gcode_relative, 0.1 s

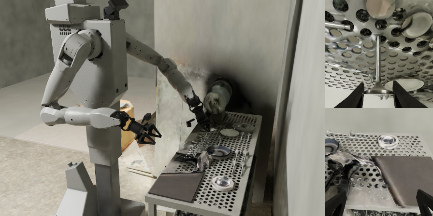R 438 -253 172, 92 -2 -39, -2 -100 0, 89. L 631 165 76, 41 17 -90, -41 91 -1, 36. Base. Head 0 52. Camera 891 -1571 849, -29 90 -34, 95 30 0

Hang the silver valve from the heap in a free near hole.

T2 G91 G1 X-0.4 Y-0.3 Z-1.4 A-0.7 B1.0 C0.2 S30.8
